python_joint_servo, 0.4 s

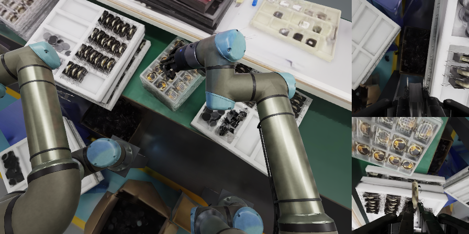R joints 117 -87 97 -122 -55 -63, 384 217 352, -1 65 -76, -99 -11 -8, 9. L joints 138 -111 116 -91 -94 134, 128 617 253, 1 -10 -99, 100 8 0, 21. Camera 67 17 1000, 23 11 -97, 43 -90 0
right.servo_j([2.046, -1.523, 1.692, -2.122, -0.957, -1.100])
right.gripper.move(0.009)
left.servo_j([2.413, -1.933, 2.018, -1.585, -1.647, 2.341])
left.gripper.move(0.021)

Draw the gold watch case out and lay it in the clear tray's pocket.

right.gripper.move(0.000)
left.servo_j([2.419, -1.933, 2.018, -1.584, -1.647, 2.348])
left.gripper.move(0.006)
